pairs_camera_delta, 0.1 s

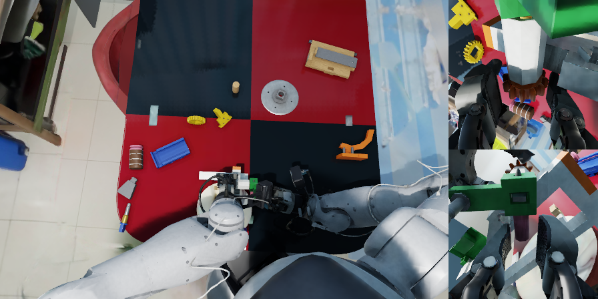R 94 132 856, -97 -24 -7, 7 -52 85, 24. L 6 100 839, 1 -30 95, -3 95 30, 41. Camera 994, 0 -22 -97

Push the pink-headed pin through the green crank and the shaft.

R: position x=-1 y=+0 z=-3 rotation rx=-0.3 ry=-0.4 rz=+0.1 grip=+2 | L: position x=-3 y=+0 z=+1 rotation rx=-0.2 ry=-0.4 rz=-0.3 grip=-41
